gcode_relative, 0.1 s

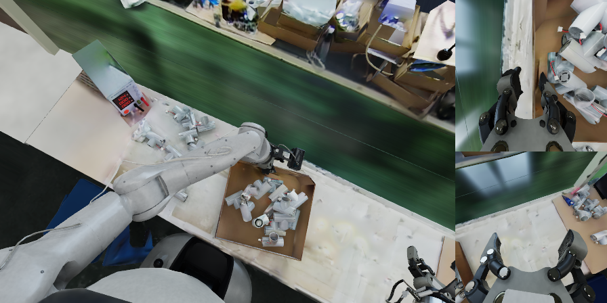R 398 -557 207, 75 -30 -59, -36 -93 1, 121. L 510 -71 73, 17 -45 -88, -98 -16 -10, 33. Camera 245 -6 916, 27 13 -95, 44 -90 0

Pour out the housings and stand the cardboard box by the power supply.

T2 G91 G1 X0.4 Y0.4 Z-2.7 A0.1 B-0.2 C-0.1 S31.7
